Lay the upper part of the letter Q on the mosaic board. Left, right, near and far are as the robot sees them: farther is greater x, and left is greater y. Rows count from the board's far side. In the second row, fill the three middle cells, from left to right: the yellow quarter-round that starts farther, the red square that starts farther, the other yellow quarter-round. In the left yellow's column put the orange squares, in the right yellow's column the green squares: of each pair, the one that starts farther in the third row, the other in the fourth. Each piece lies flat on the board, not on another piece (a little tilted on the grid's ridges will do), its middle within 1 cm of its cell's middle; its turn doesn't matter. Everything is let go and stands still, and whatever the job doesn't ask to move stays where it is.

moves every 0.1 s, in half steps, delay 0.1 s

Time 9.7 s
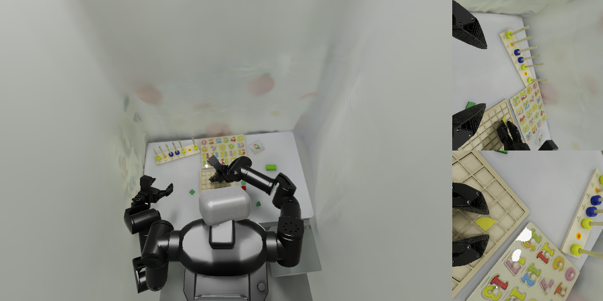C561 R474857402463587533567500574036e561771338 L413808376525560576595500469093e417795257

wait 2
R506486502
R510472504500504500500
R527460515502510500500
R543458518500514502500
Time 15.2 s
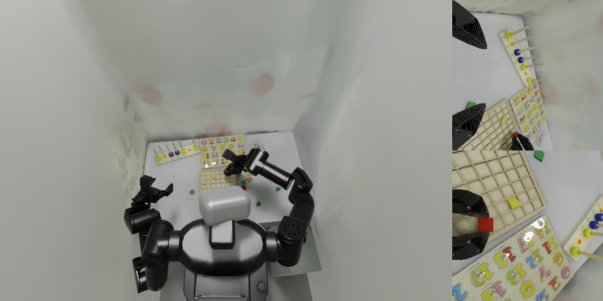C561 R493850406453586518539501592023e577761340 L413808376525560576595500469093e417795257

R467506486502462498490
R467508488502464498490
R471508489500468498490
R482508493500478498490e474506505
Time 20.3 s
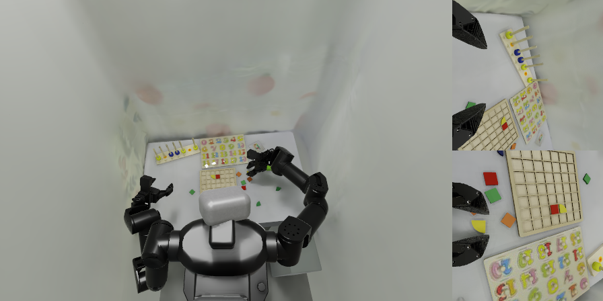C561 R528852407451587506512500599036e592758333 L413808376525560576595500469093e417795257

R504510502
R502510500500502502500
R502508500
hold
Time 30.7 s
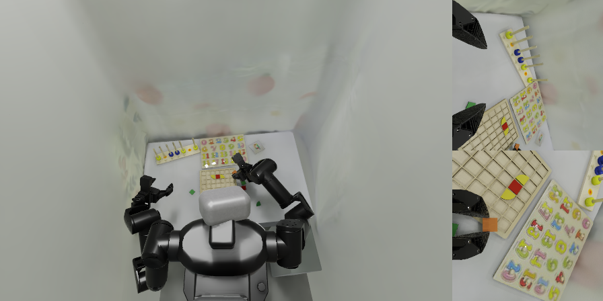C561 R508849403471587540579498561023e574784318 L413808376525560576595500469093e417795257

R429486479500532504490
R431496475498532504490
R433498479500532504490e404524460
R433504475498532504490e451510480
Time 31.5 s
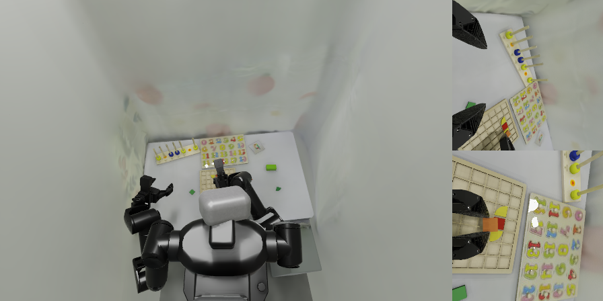C561 R484848395488587548597501523023e545794308 L413808376525560576595500469093e417795257

R461516484500516498490
R480512491500506498490
R484510495500504500490
R486510499500508500490e507494514
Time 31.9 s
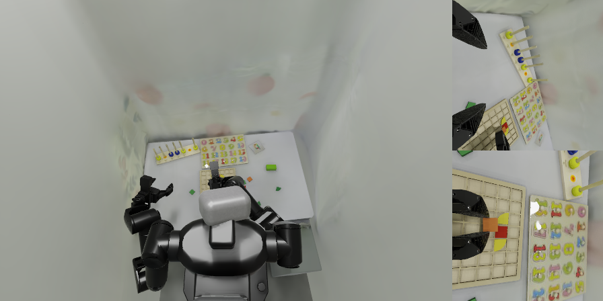C561 R479851393493587549599500513023e545794309 L413808376525560576595500469093e417795257

R484512495500506498490e507494516
R492512498502504498490
R494508498
R496508498500504500490
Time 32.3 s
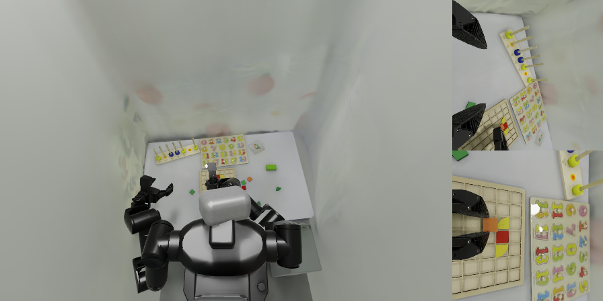C561 R476853393495587550600500509023e545793311 L413808376525560576595500469093e417795257

R496512498e515492519
R496512498e521488525
R504512504
R502506502
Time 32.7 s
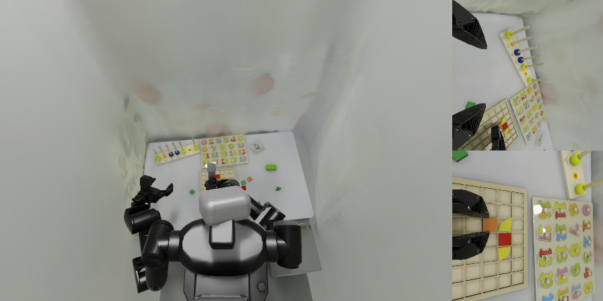C561 R475855392495587549600501507023e547792314 L413808376525560576595500469093e417795257

R502502502
Re506494510
Re506494510
R502498502
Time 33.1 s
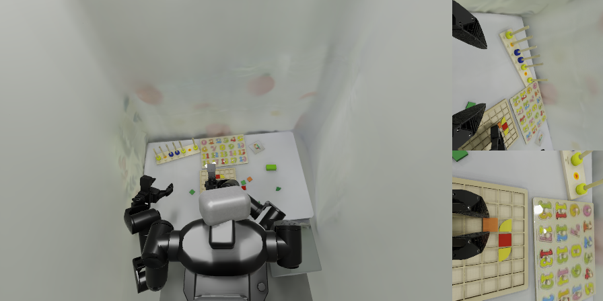C561 R475856392495587549600501508023e547791314 L413808376525560576595500469093e417795257

R502500502
hold
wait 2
R500504498500502500504
R502510498
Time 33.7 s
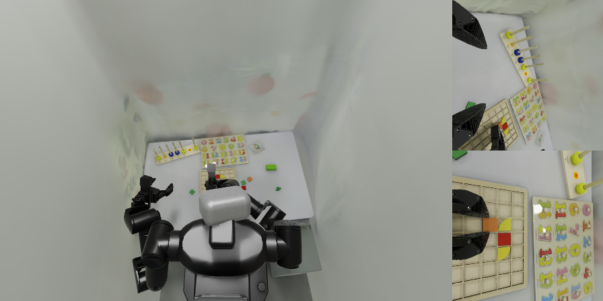C561 R475856392496587549600501508023e547791315 L413808376525560576595500469093e417795257

R502510498500500500507
R500510496e513492515
R500506498500500498514e513492515
R502502502502498496514
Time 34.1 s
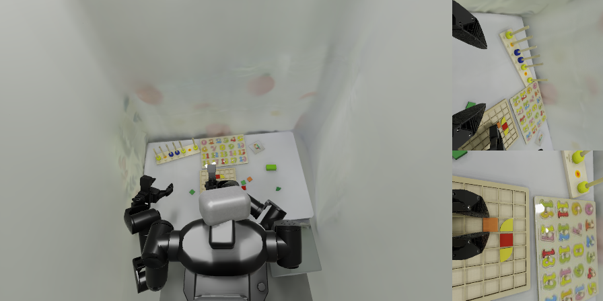C561 R475857392496587549600501507025e549791316 L413808376525560576595500469093e417795257

R500500502502500500511
hold
hold
hold
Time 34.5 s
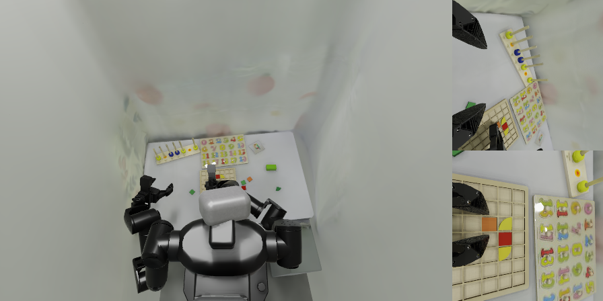C561 R475857392496587550600500507036e549790317 L413808376525560576595500469093e417795257

hold
R504486500
R508472500500498500500
R526460503500492500500
R544456508500488500500e561484521
R561460515502486500500e575478522
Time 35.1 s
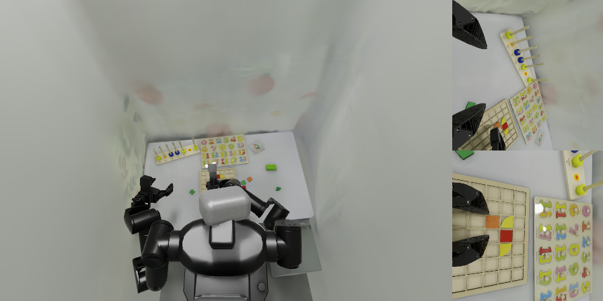C561 R478852391494587549599501511036e554790317 L413808376525560576595500469093e417795257

R565466515502484500500
R565476511500484500500
R567478515502484500500
R569484513502484500500
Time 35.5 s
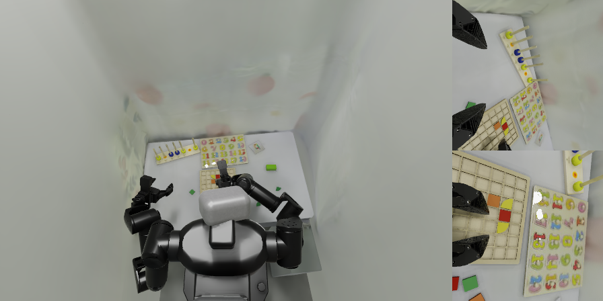C561 R491847393488587548597500523036e569785320 L413808376525560576595500469093e417795257

R569488513502484500500
R569490513502484500500
R571490513502484500500
R571494513502484498500
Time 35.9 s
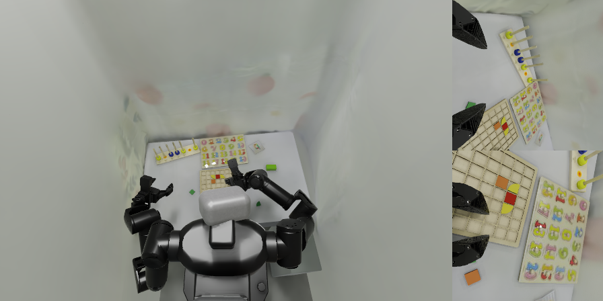C561 R504846394482587546594501535036e582780319 L413808376525560576595500469093e417795257

R571498513502484498500e549474488
R569502513502482500500e545474486
R571506511500484500500
R544504506500492498500
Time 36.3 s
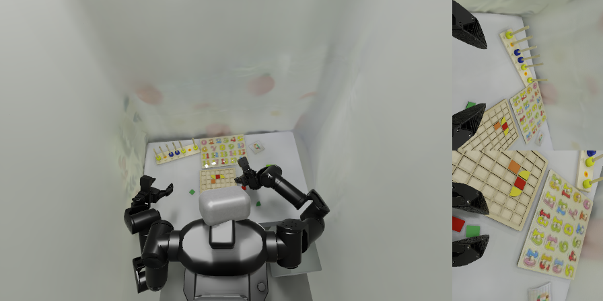C561 R518847395476587543588501547036e593774317 L413808376525560576595500469093e417795257

R536506508502494498500
R534512502500490500500
R544512506500490498500
R524506507
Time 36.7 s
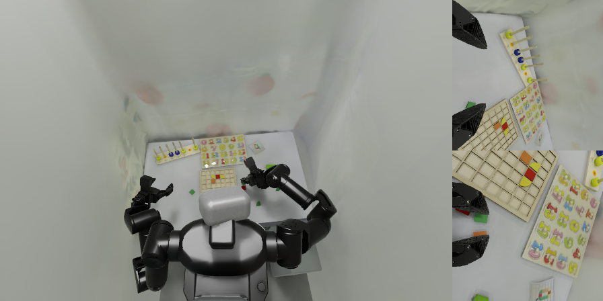C561 R526849396473587542584501553036e598770316 L413808376525560576595500469093e417795257

R518508505502498500500
R516512503500496500500
R520514501
R514512503500498500500
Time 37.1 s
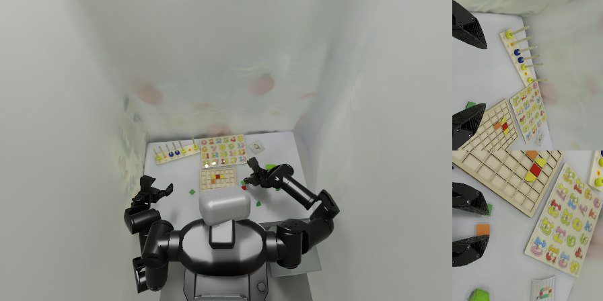C561 R529851396472587541583501556036e601768315 L413808376525560576595500469093e417795257

R512506503
R510508502
R506510502500498500500
R504514500
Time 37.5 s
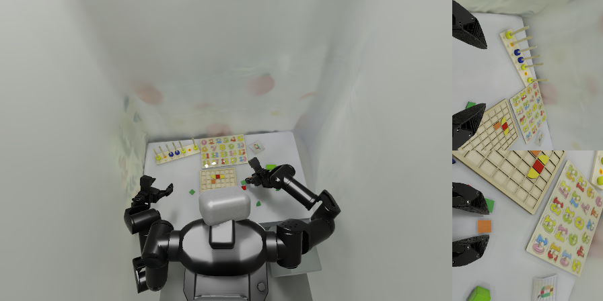C561 R531852397471587541582500557036e601767314 L413808376525560576595500469093e417795257

R506514502
R504508502
hold
hold
